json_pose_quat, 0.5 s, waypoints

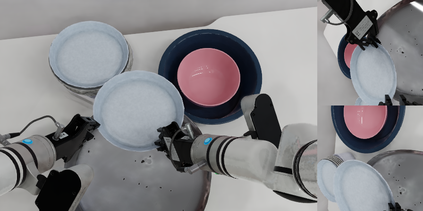R 338 23 211, 34 45 -82, -84 -25 -49, 4. L 376 151 246, 42 -44 -79, -55 57 -61, 20. Camera 167 54 939, 32 -5 -95, -14 -99 0
{"right": {"position": [0.338, 0.023, 0.211], "rotation": [0.297, -0.790, 0.537, -0.017], "gripper": 0.004}, "left": {"position": [0.376, 0.151, 0.246], "rotation": [0.121, -0.353, 0.878, -0.300], "gripper": 0.020}}

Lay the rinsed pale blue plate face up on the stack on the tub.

{"right": {"position": [0.371, 0.016, 0.198], "rotation": [0.294, -0.807, 0.506, -0.086], "gripper": 0.000}, "left": {"position": [0.381, 0.128, 0.217], "rotation": [0.121, -0.341, 0.878, -0.313]}}
